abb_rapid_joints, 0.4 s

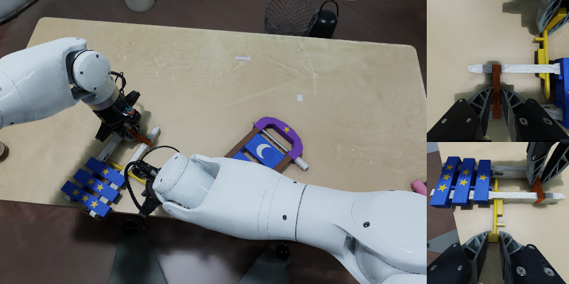R joints -20 -70 -16 -94 80 39 -14, 361 116 18, 18 46 -87, 94 -35 1, 13. L joints 7 -59 29 -53 -28 -9 -61, 492 199 14, -9 -24 -97, -94 35 0, 12. Camera 181 -62 745, 41 7 -91, 17 -99 0
T_ROB_R: MoveAbsJ [-19.9,-69.8,-15.5,-94.1,79.6,39.0,-13.7], vmax, fine, tool0;
T_ROB_R: g_MoveTo 13.5;
T_ROB_L: MoveAbsJ [6.8,-59.1,28.8,-53.0,-28.0,-8.9,-61.1], vmax, fine, tool0;
T_ROB_L: g_MoveTo 11.7;

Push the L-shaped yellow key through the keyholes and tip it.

T_ROB_R: MoveAbsJ [-18.6,-72.4,-16.7,-91.7,81.5,38.2,-13.7], vmax, fine, tool0;
T_ROB_R: g_MoveTo 0.0;
T_ROB_L: g_MoveTo 0.0;
